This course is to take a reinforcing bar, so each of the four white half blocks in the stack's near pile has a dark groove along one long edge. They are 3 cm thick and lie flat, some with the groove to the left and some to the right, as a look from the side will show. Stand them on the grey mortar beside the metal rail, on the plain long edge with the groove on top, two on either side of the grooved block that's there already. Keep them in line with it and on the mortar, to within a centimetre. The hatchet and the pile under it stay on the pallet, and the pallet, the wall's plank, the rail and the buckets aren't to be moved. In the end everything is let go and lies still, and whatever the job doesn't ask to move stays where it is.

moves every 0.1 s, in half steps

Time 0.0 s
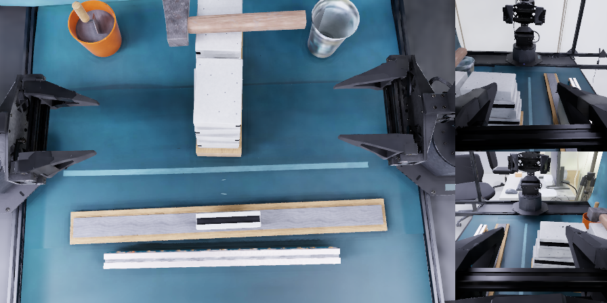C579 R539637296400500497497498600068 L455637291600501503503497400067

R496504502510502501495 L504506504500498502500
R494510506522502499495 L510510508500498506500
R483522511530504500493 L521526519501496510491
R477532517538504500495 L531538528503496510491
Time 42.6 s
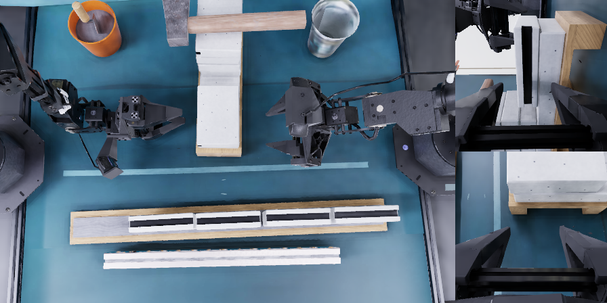C579 R518691303427568503502498600054 L479691310600499500501600500053

R473514519499496526500
R477512517499498526500
R485510513497500520500
R491508512497500518500
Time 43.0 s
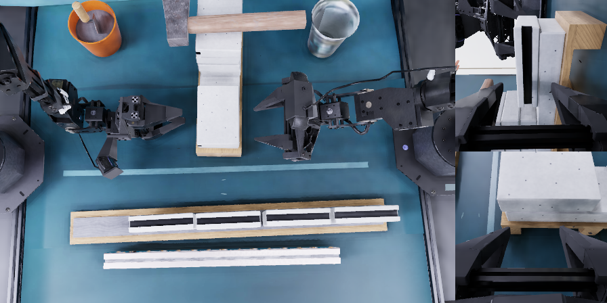C579 R513692306417556501501499600054 L479691310600499500501600500053

R492504508499500520500
R494506508499500520500
R494506506497500520500
R498506508497502514500
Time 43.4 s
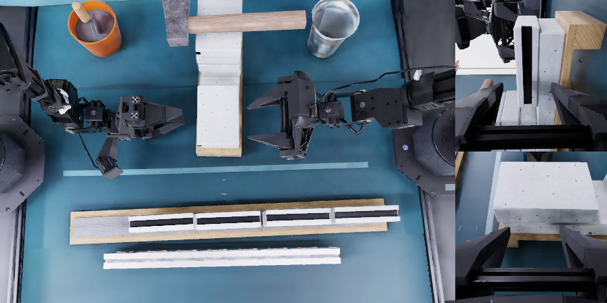C579 R510692307411546500500499600054 L479691310600499500501600500053

R500504508497500520500
R500504506497500526500
R504504504497500520500
R508502500498500508500
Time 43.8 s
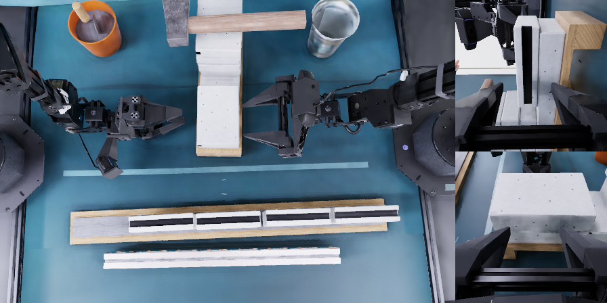C579 R508691308406534499499500600054 L479691310600499500501600500053

R512502499
R512504501
R512504501
R512504501
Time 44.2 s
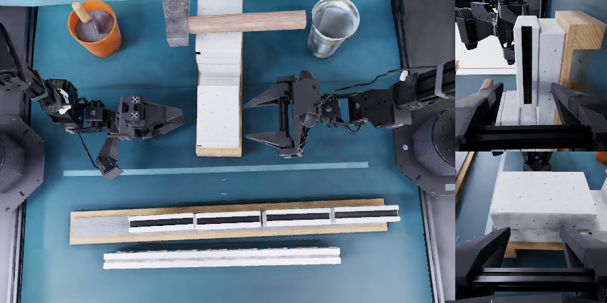C579 R508692308406535499499500600054 L479691310600499500501600500053

R508500500
R506500500
R502496500
R500496500
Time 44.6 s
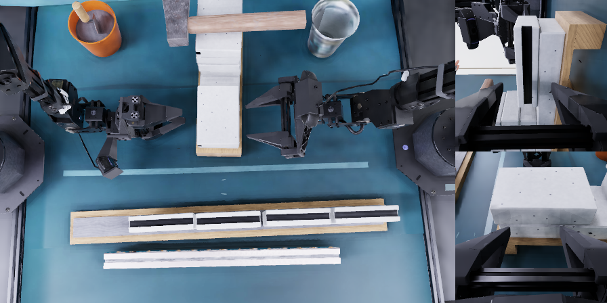C579 R509692308406535499499500600054 L479691310600499500501600500053

R500496500
R498496500
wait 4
R486498499 L512500503
R474498501 L524500503
R454498502 L530500504
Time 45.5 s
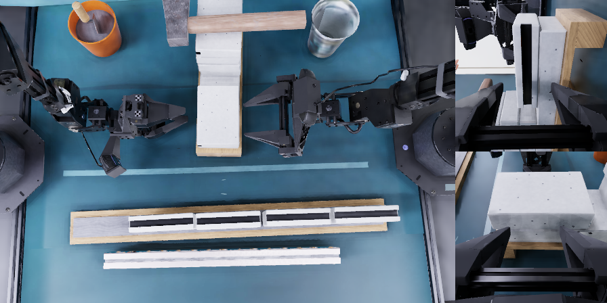C579 R507691309406535500500500600054 L481691311600499500501600500053

R440502499 L532500502
R444506495500500500500 L522500497
R450506493 L512500497
R466504492 L506500496500500500465
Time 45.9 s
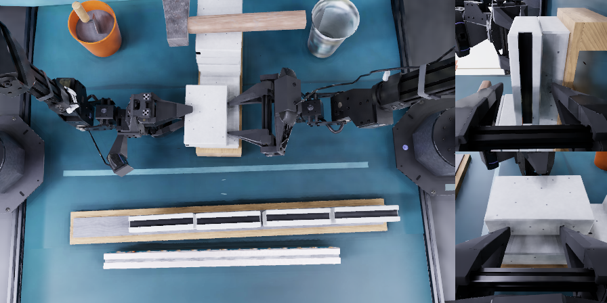C579 R500692309406534500501501600054 L484691312600499500501600500047

R478502495 L504500496500500500465
R488502493 L502502496500500502478
R492502494 L502502494500500502489
R498502494 L502500494498502500489
R504502494 L502500496500502500489
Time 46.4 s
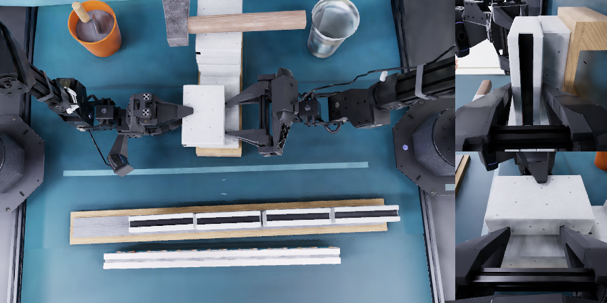C579 R499692309406534501501501600054 L484691312600499501501600500030

R512502495 L500492496
R518502493 L498482496
R516498495 L498476496
R512498497 L494472498
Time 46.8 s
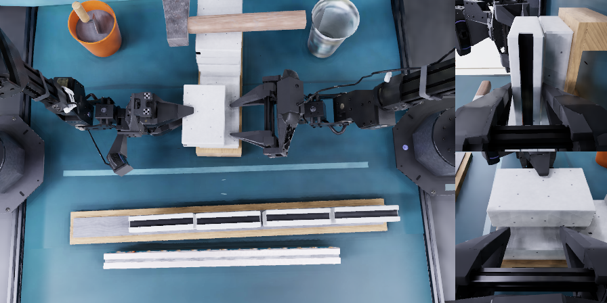C579 R502692308406535500501501600054 L484690312600501500499600500030

R508498498 L494470498
R508500498 L494472498
R508500498 L492472500
R508500498 L492472500
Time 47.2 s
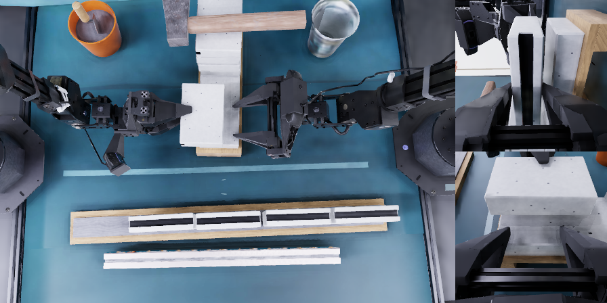C579 R503692308406534500500501600054 L484687311600501500499600500030

R506498500 L494476500
L496482500
L496488502
L498488502
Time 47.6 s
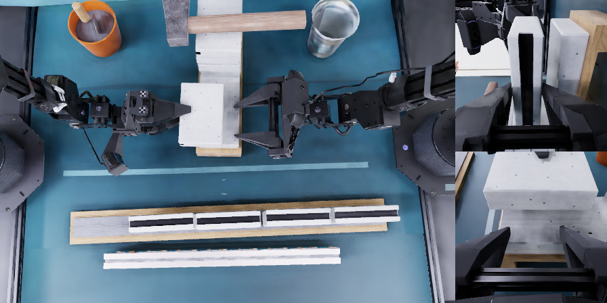C579 R503692308406534500500501600054 L484686311600501500499600500030

L498490502
L498490502
L498490502
L498494502
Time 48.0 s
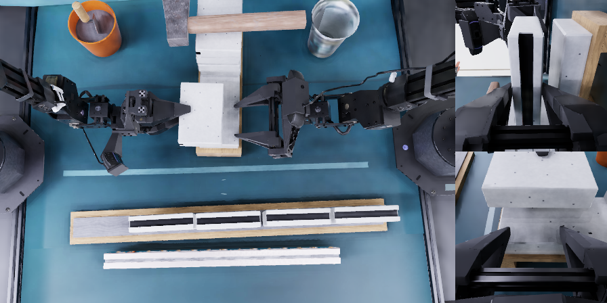C579 R503692308406534500500501600054 L483685311600500499500600500030

L498496502
L500496502
hold
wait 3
L494498496492500510490
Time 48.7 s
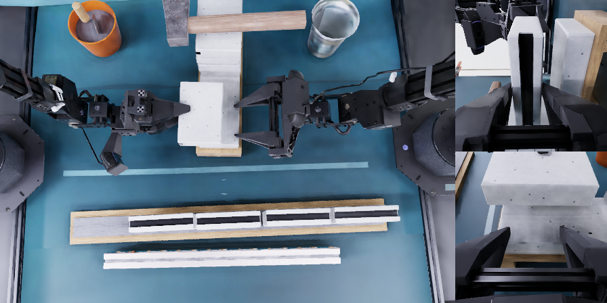C579 R503692308406534500500501600054 L483684311600500500500600499030

L490496492483500517490
L477490481479498527490
L465486472474498535490
L454484464474496539490
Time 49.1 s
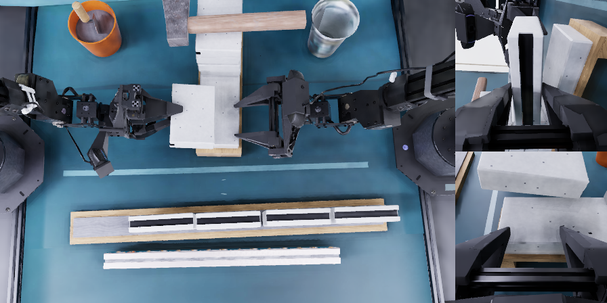C579 R503692308406534500500501600054 L479681308599516501484597484030

L446484459476494539490
L442488459478492539490
L442492459480490541490
L442496459482486541490
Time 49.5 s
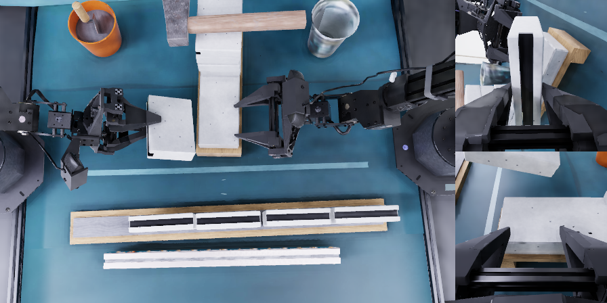C579 R503692308406534500500501600054 L468677302593538503465588468030

L440500459482484541490
L440502459482482541490
L442502461484480541490
L444502457484478539490
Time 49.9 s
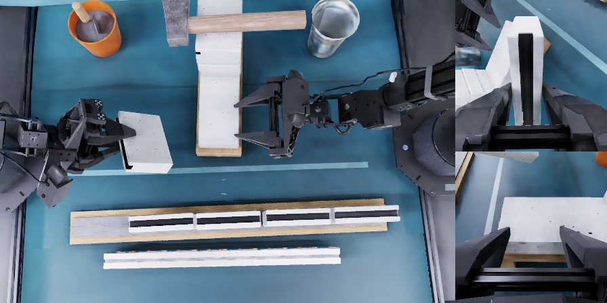C579 R503692308406534500500501600054 L456678295580560507451572451030

L450494457488476537490
L454492456492478536490
L456492454490476536490
L458494450490474534490
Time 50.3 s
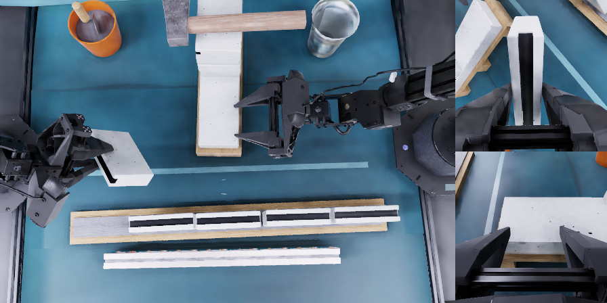C579 R503692308406534500500501600054 L446678288564576513447555436030

L459496446488474531490
L461500444488474531490
L465504442490472534490
L471506440490472532490
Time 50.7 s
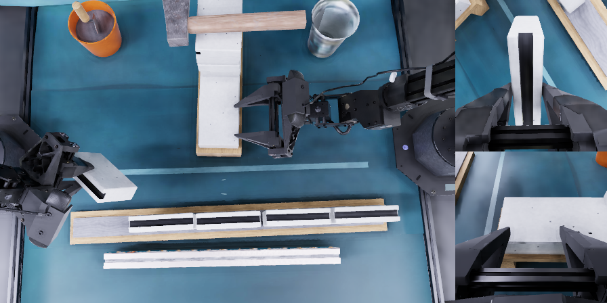C579 R503692308406534500500501600054 L438679279546588515452539421030

L477508441490472532490
L485510441488470529490
L489512441488468529490
L495516444489468527490
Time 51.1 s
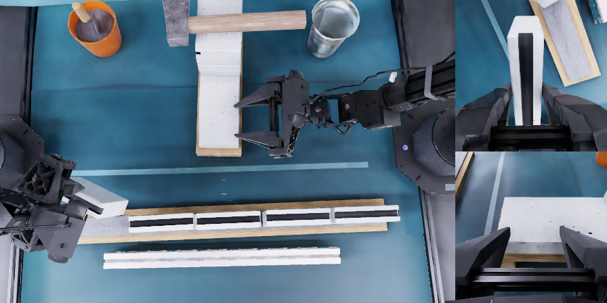C579 R503692308406534500500501600054 L434681269527595514465523409030

L501516446487468527490
L507520450487468525490
L510522456487468525490
L514522465485466523490
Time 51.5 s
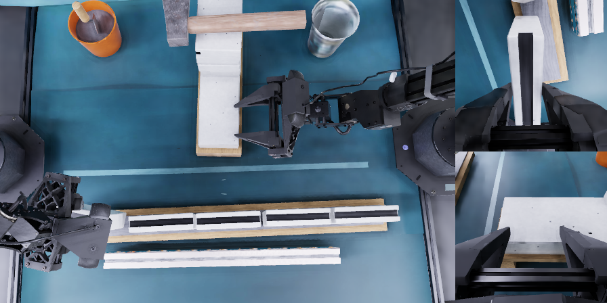C579 R503692308406534500500501600054 L434685262510599508483510402030

L515520473487468519490
L515514481491478514490
L515512485493484512490
L515512487494488510490
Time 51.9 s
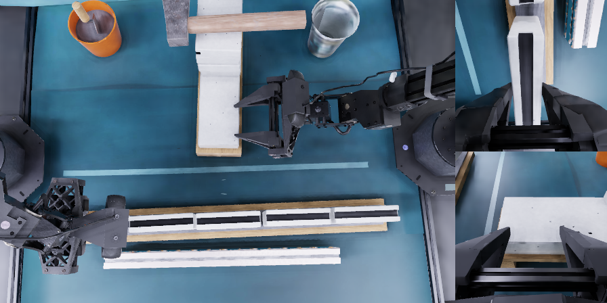C579 R503692308406534500500501600054 L435688259501600502498502400030

L516514491494488508490
L514512491496490508490
L514512493498494506490
L516514493
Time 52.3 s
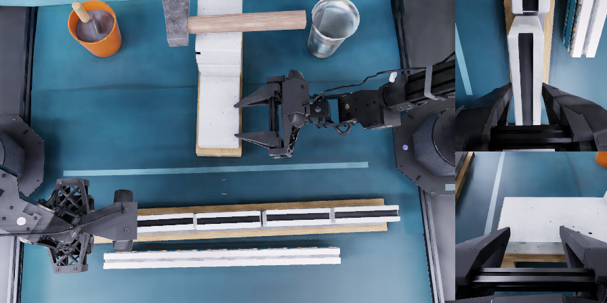C579 R503692308406534500500501600054 L436691258498600499504499400030

L514508493
L510504495
L510500495
L508500494
L506502496
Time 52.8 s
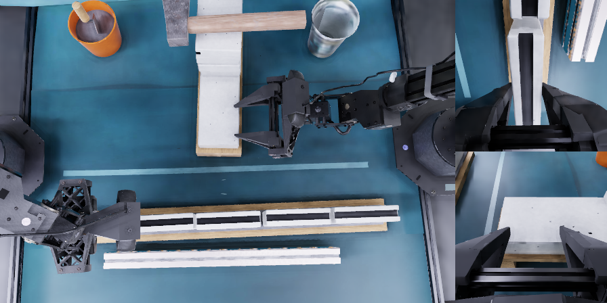C579 R503692308406534500500501600054 L437691258498600499505499400030

L508500496
L506500496
hold
hold
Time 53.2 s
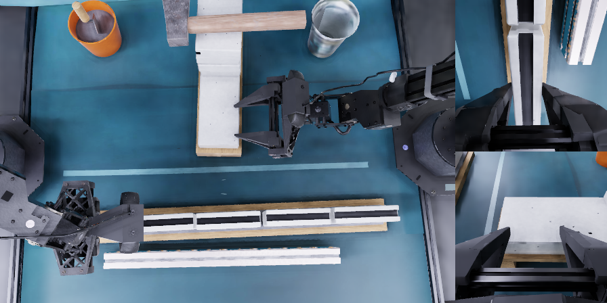C579 R503692308406534500500501600054 L438691257498600499504499400030

hold
hold
hold
L500500500500500500525
L500500500500500500525
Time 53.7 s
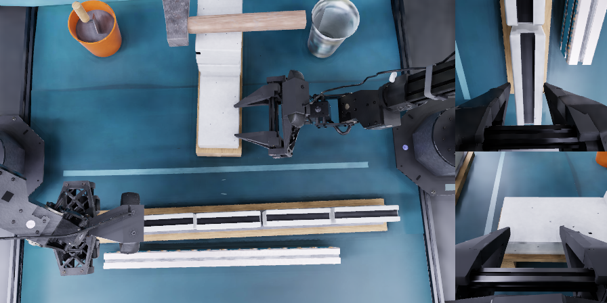C579 R503692308406534500500501600054 L438691257498600499504499400044

L498500500500500500517
hold
hold
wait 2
L498494500
